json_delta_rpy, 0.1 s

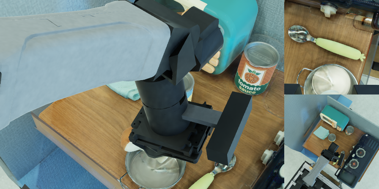R 259 -2 68, 8 -21 -97, -98 -22 -3, 17. Camera 21 -177 578, 47 40 -79, 64 -77 0

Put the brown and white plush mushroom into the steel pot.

{"arm": {"position": {"x": -0.5, "y": -4.0, "z": -6.3}, "rotation": {"roll": 0.1, "pitch": 0.1, "yaw": 0.0}, "grip": 0.00}}
